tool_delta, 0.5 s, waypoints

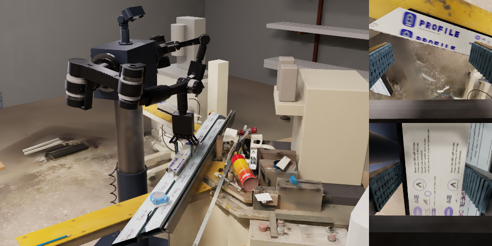R 0 791 1747, 4 100 9, 95 -1 -30, 66. L 34 700 2427, -26 96 -10, -79 -15 60, 84. Camera 847, 0 34 94, 100 0 0

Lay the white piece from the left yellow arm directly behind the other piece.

R500500500500500500459 L483546547500513417500
